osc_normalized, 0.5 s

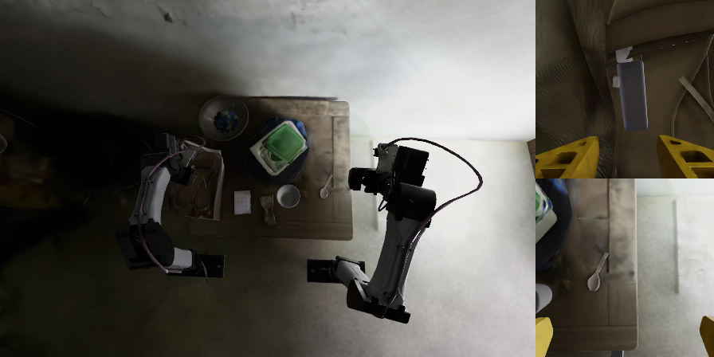R 280 -304 303, 46 0 -89, -1 -100 0, 94. L 318 312 99, 14 3 -99, -29 -96 -7, 38. Camera 59 -27 1050, 26 3 -96, 4 -100 -2

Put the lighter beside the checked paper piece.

[0.000, 0.000, 0.000, 0.000, 0.000, 0.000, -1.00, 0.009, -0.007, -0.142, -0.026, 0.100, 0.049, 0.20]
